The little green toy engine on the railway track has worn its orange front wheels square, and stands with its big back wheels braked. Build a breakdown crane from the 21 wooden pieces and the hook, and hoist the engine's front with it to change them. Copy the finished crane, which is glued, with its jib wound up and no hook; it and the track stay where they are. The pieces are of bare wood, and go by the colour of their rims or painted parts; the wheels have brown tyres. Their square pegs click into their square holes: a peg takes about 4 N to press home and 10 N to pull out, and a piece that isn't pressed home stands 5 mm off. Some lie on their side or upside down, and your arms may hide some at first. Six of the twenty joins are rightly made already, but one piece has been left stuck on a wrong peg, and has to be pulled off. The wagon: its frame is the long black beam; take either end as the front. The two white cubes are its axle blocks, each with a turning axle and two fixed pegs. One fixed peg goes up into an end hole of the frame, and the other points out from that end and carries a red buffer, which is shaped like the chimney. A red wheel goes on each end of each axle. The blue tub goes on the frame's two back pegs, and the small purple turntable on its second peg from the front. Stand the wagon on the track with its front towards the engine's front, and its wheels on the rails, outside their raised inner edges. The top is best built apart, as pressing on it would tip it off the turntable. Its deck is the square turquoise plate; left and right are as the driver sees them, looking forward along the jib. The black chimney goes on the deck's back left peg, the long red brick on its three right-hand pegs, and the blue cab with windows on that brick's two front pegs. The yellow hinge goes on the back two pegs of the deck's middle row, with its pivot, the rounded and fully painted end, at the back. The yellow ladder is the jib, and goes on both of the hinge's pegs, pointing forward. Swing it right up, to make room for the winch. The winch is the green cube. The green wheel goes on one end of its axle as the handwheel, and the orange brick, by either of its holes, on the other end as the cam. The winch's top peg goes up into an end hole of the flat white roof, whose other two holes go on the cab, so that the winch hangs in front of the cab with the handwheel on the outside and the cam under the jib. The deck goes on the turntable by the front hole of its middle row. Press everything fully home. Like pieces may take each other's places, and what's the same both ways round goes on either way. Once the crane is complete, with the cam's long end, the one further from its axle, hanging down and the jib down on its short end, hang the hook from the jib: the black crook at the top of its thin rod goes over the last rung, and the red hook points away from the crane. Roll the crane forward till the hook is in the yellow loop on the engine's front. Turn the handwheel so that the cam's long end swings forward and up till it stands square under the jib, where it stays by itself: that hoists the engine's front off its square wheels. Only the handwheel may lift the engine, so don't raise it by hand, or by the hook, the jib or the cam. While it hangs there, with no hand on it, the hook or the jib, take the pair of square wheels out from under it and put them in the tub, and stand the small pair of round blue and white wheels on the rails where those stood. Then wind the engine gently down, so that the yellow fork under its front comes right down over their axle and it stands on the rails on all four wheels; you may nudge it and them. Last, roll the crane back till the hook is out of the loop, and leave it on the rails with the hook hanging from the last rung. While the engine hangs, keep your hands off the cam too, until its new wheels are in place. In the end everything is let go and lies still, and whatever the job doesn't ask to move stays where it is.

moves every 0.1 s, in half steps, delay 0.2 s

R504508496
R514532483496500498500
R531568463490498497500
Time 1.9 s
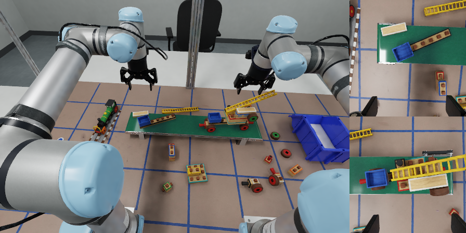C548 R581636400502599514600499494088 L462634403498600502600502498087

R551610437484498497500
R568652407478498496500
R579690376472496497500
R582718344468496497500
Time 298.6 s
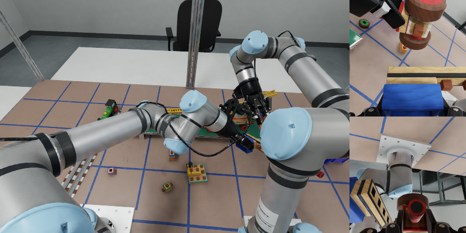C548 R589641363527548417595499530031 L569648345573568497535459416064

L513468509516510497490
L506482503508506497490
L504492502
L502496500
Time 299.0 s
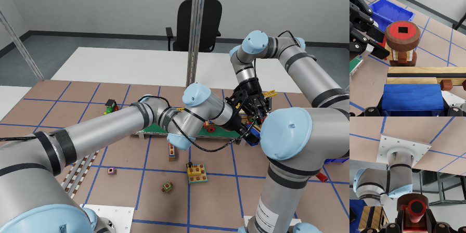C548 R589641363527548417595499530031 L572640347575566501527471408064

hold
hold
hold
hold
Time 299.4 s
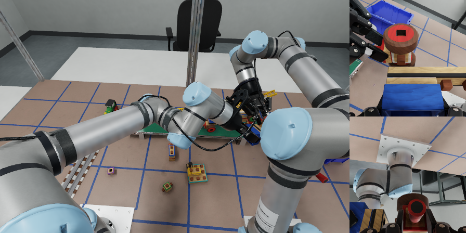C548 R589641363527548417596499530031 L573640347575566500525471408064

hold
R496500498
R492500497500498498490
R488500497
R486500497
R484500495
R484500495
R484500497
R488500497
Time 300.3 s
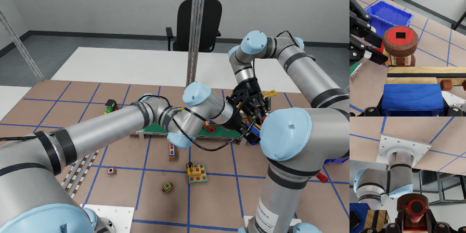C548 R588641362527548417595498530031 L573639347575566500525471408064

R488500497
R488500499
R490500499
R492500499
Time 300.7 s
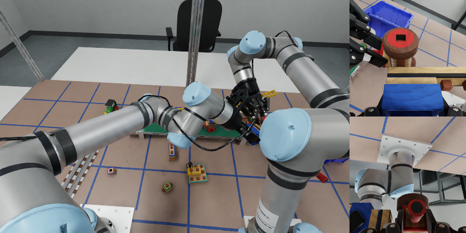C548 R586641362527548417595498530031 L573640347575566501526471408064

R492502499
R494502499
R494502499
R496502498
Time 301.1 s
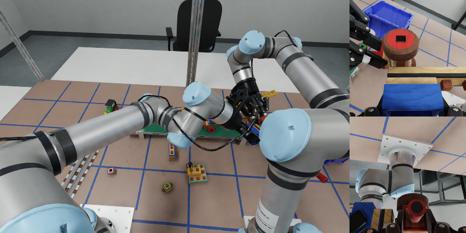C548 R585640362527548417595498530031 L573640347575566501526471408064

hold
hold
R500502498
hold
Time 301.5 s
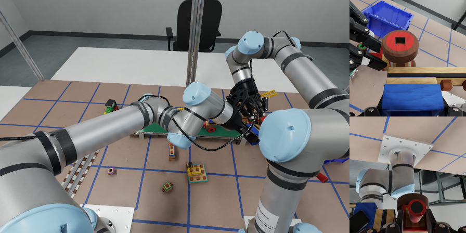C548 R585641362528548417595498531031 L573640347575566501526471408064

R498502500
hold
R498500502
R496498502
R496496502
R496496500
R498498500
hold
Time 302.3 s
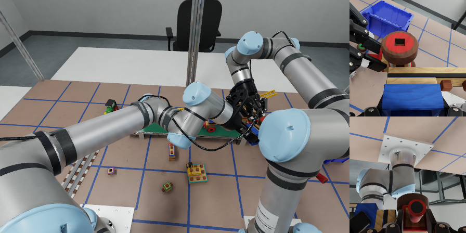C548 R584641362528548417595498530031 L573640347575566501526471408064

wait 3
R498498498500500498490
R496498498
R494498497
R496498498
R494500499
R494500497500504500490
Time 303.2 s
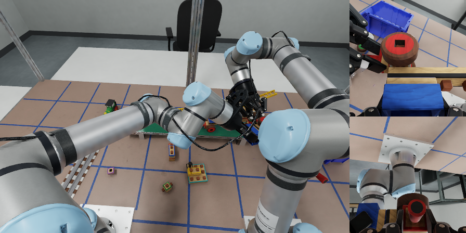C548 R584641362528548417595497530031 L573640347575566501525471408064

R494500497
R494500497
R494500497
R494500499
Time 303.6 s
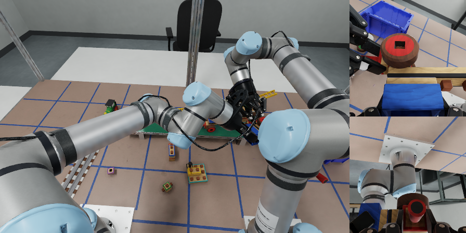C548 R583641361528548417595497530031 L573640347575566501525471408064

R496500498
R496500498
R494500499
R496500498
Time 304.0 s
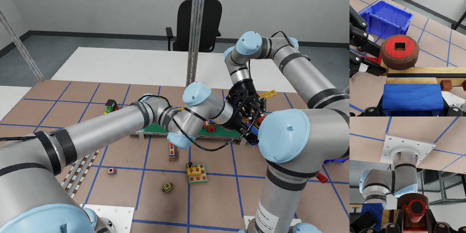C548 R582641361527548416596497529031 L573640347575566501526471408064

R496500498
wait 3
R500500500500500500517
R502500502500500500517
R502500502500500500517
R502500502500500500517
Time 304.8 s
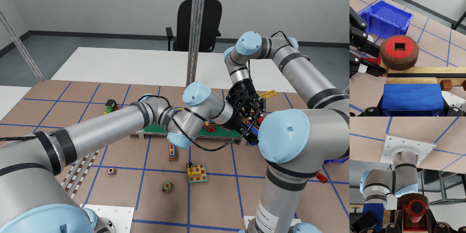C548 R582641361527548416596497529031 L573640347575566500525471408064

R500498502500500500517
R500498504
R499494512
R498490518
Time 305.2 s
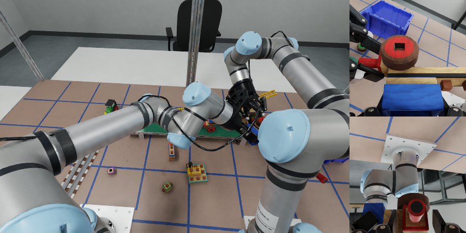C548 R582641361526548416596497529048 L573640347575566500526471408064

R494488523
R494488523
R492488521
R494490521
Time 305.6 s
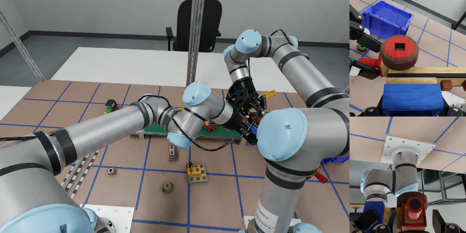C548 R582640363526548416596497529048 L573640347575566501526471408064

R494490519
R493492517
R493492517
R493492515
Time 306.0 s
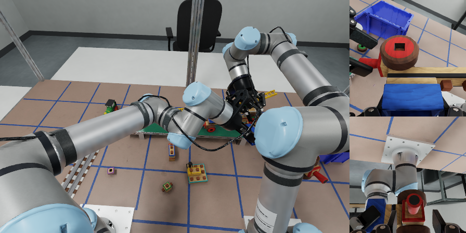C548 R581638365527548416596497529048 L573640347575566501526471408064

R495494512
R495494511500500500525
R497496510500500500525
R497496508500500500525
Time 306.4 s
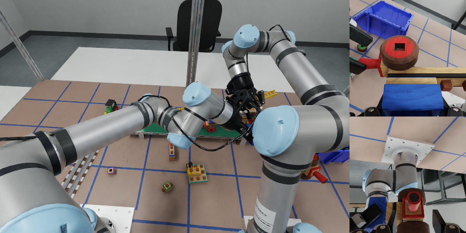C548 R580637367527548416596497529048 L573640347575566501526471408064

R497496508500500500525
R497496508500500500518
R497496508
R497496508
